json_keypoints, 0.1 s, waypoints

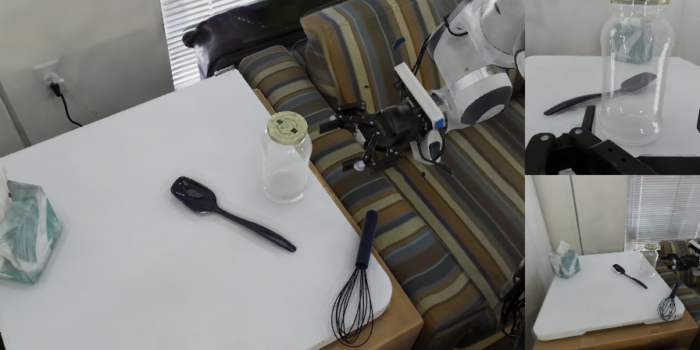R 595 -142 71, 64 77 -1, 77 -64 2, 88. Camera 381 515 929, 28 -52 -81, -88 -47 0
{"arm": {"points": [518.9, -234.4, 72.6, 553.8, -107.5, 70.0, 637.1, -176.5, 72.4]}}

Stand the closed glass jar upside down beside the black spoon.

{"arm": {"points": [532.4, -222.2, 51.4, 564.3, -94.4, 52.1, 649.2, -161.5, 51.8]}}
